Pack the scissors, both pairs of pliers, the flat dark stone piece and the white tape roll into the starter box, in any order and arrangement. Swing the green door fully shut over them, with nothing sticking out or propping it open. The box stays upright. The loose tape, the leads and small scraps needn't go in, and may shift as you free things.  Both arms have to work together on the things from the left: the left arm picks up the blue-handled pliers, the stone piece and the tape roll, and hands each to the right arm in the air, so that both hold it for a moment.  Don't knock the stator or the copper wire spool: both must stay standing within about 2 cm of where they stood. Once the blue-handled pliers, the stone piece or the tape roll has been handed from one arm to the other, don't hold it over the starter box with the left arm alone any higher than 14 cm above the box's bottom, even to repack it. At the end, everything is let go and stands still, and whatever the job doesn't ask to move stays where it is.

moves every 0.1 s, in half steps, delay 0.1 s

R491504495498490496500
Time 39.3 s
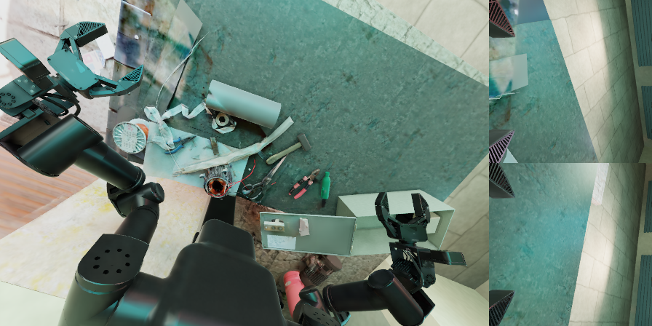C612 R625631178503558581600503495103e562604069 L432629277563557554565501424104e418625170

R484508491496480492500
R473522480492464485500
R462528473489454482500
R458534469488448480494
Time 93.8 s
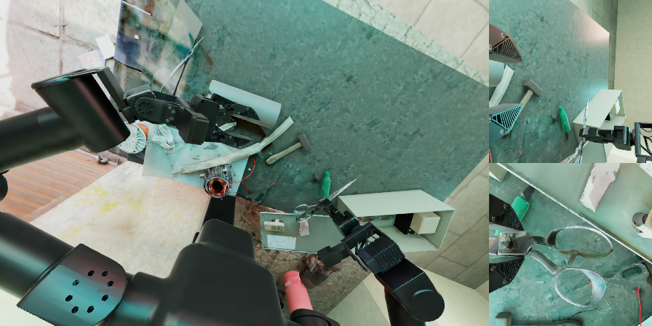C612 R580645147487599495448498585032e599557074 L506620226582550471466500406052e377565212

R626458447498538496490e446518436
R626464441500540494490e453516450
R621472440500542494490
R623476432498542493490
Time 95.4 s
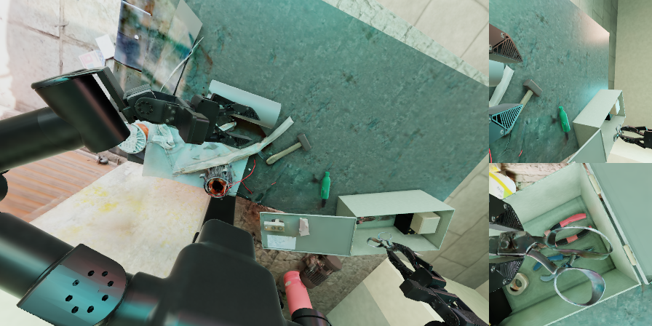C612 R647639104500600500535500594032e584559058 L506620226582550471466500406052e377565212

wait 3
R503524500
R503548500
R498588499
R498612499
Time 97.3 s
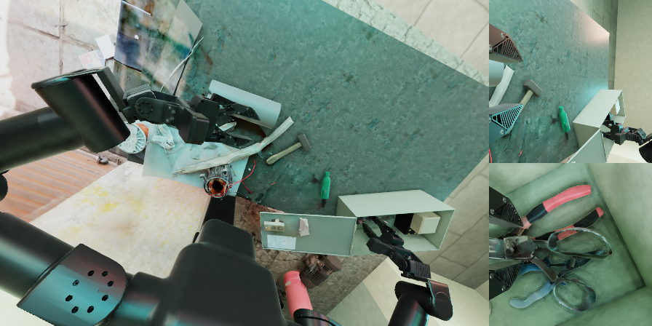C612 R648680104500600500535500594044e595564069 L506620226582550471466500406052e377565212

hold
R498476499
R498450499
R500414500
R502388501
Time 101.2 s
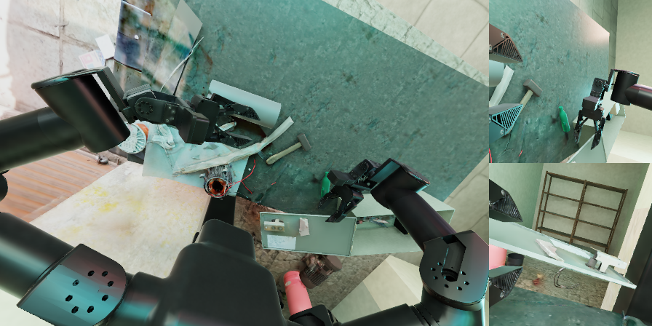C612 R578652130460522411485594530056e598557160 L506620226582550471466500406052e377565212

R472512434
R479500453499496504500
R488486474496492507500
R500474494496476502500
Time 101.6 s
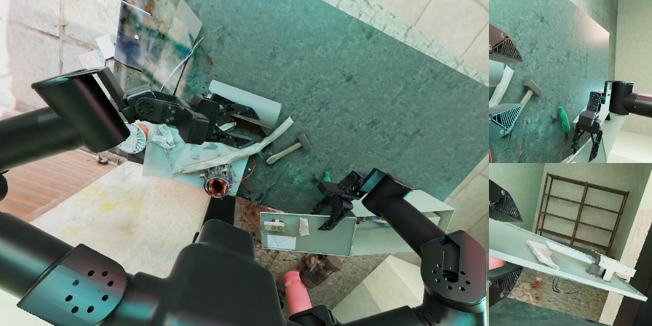C612 R574653119462520410483594529056e598556160 L506620226582550471466500406052e377565212

R506466500495460496500
R510452506502446494488
R514444509508438494487
R519440511515436497483
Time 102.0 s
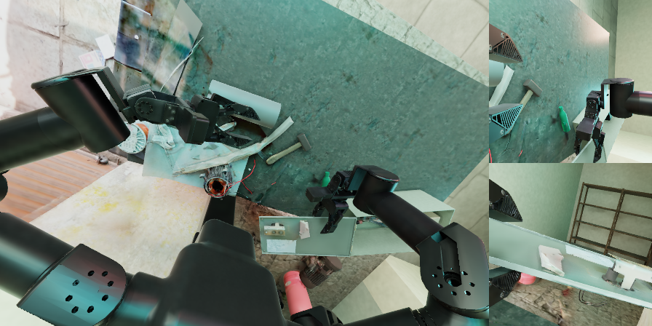C612 R576648119490523403479595525053e592549167 L506620226582550471466500406052e377565212

R526442509520436504488e470404511
R531444510521440515490e500410479
R531450510520442522493
R531456510515444529493
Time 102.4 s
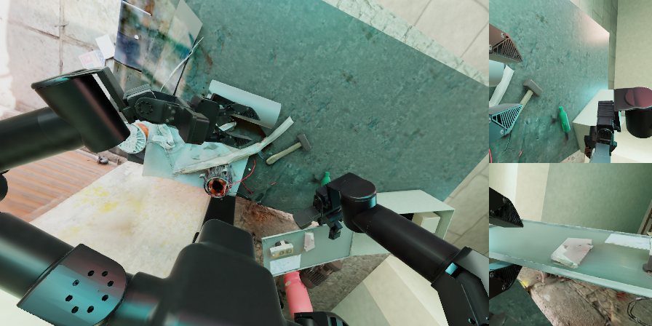C612 R581639122532542415458587527041e586530169 L506620226582550471466500406052e377565212

R532460512511444533494e518432447
R532464512507448535493e533442433
R531466510505450538494
R531466510499452538504
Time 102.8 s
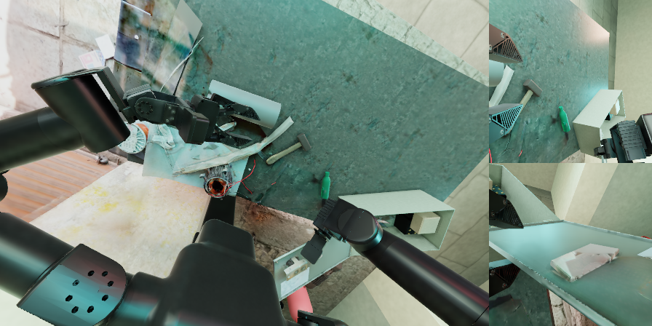C612 R586633126548560435428569511038e589518160 L506620226582550471466500406052e377565212

R532468509496456539500
R530470507493462539500
R530472507490468536500
R532474506489470535500
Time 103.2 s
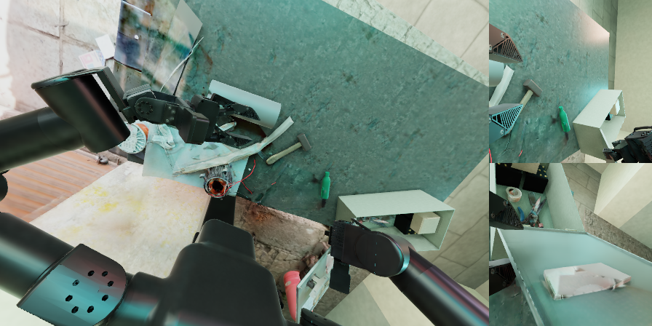C612 R591628127544572446411544486036e592511149 L506620226582550471466500406052e377565212

R530476507487472534500
R533476507484474531500
R535476508481474531500
R538478508478472529504
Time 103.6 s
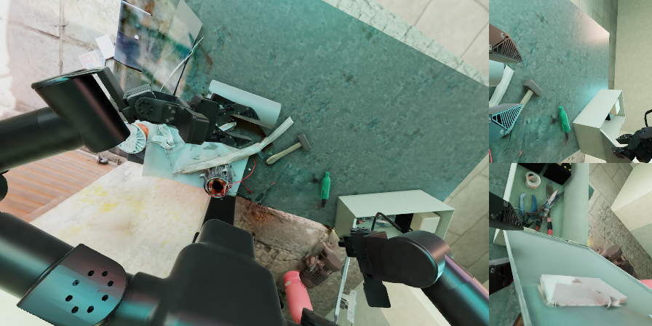C612 R596624128537575446408522468035e596512143 L506620226582550471466500406052e377565212

R539478507478472526500
R532484506482478519500
R525490505487484512500
R520490504489486509514
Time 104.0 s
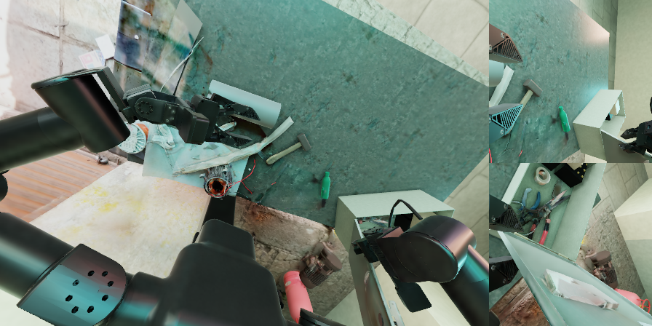C612 R602621128532573440413499452031e601518141 L506620226582550471466500406052e377565212

R526482504491486508500
R528480500492488506496
R527480496492490506491
R528482495492494506492e493478486
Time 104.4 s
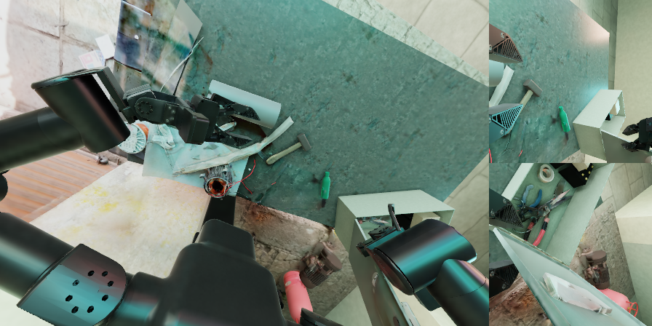C612 R606619129532572438417490446035e598514142 L506620226582550471466500406052e377565212

R526484494492498506500e494478482
R526486491489504509500
R532486490488506511500
R549486489481512510495e457462535
